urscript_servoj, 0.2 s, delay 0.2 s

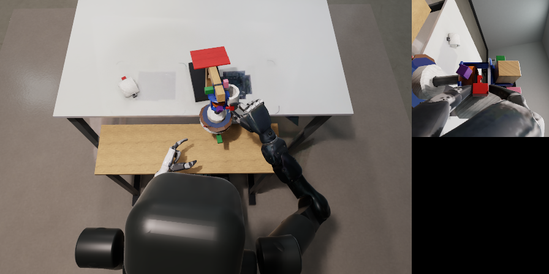R joints -28 -37 28 -15 -30 -3 -20, 447 -107 276, 55 81 -22, 28 7 96, 18, tips -1 92 167, 6 135 172, -6 102 117, -26 105 118, -44 107 116. L joints 6 1 -15 -7 13 4 -1, 374 36 30, 43 -90 -3, 90 43 4, 86, tips -7 55 180, -6 159 187, 9 98 122, 27 101 123, 45 104 119. Camera 12 -37 1085, 37 1 -93, 4 -100 0
servoj([-0.4858, -0.6487, 0.4839, -0.2696, -0.5294, -0.0577, -0.3449]) # right
rq_move(205) # right
set_thumb([-0.001, 0.092, 0.167]) # right
set_index([0.006, 0.135, 0.172]) # right
set_middle([-0.006, 0.102, 0.117]) # right
set_ring([-0.026, 0.105, 0.118]) # right
set_little([-0.044, 0.107, 0.116]) # right
servoj([0.0989, 0.0243, -0.2569, -0.1298, 0.2291, 0.0782, -0.0237]) # left
rq_move(15) # left
set_thumb([-0.007, 0.055, 0.180]) # left
set_index([-0.006, 0.159, 0.187]) # left
set_middle([0.009, 0.098, 0.122]) # left
set_ring([0.027, 0.101, 0.123]) # left
set_little([0.045, 0.104, 0.119]) # left

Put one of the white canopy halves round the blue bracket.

servoj([-0.4921, -0.6437, 0.4889, -0.2629, -0.5376, -0.0702, -0.3421]) # right
rq_move(255) # right
rq_move(6) # left
set_index([-0.006, 0.158, 0.187]) # left
